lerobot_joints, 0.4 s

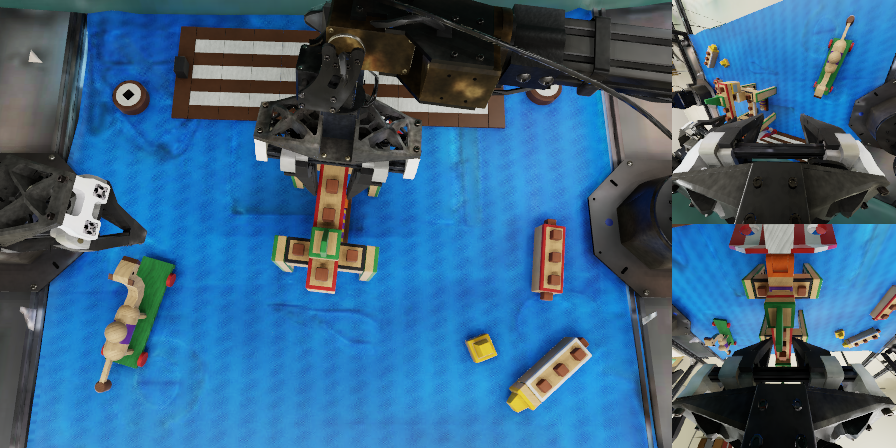R joints -7 23 -22 15 89 88, 7 12 194, -26 5 -97, -11 -99 -2, 31. L joints -14 -42 39 -1 66 80, -58 232 233, -12 -44 -89, 5 89 -44, 59. Camera -138 9 678, 20 0 -98, 1 -100 0
{"right_j1.pos": -7.2, "right_j2.pos": 22.8, "right_j3.pos": -22.0, "right_j4.pos": 15.4, "right_j5.pos": 88.6, "right_j6.pos": 88.1, "right_grip.pos": 50, "left_j1.pos": -14.1, "left_j2.pos": -41.5, "left_j3.pos": 38.7, "left_j4.pos": -0.6, "left_j5.pos": 66.0, "left_j6.pos": 80.4, "left_grip.pos": 95}

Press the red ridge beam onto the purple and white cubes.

{"right_j1.pos": -7.1, "right_j2.pos": 23.6, "right_j3.pos": -22.0, "right_j4.pos": 15.3, "right_j5.pos": 88.5, "right_j6.pos": 88.2, "right_grip.pos": 0, "left_j1.pos": -14.1, "left_j2.pos": -41.3, "left_j3.pos": 38.9, "left_j4.pos": -0.6, "left_j5.pos": 65.9, "left_j6.pos": 80.4, "left_grip.pos": 96}
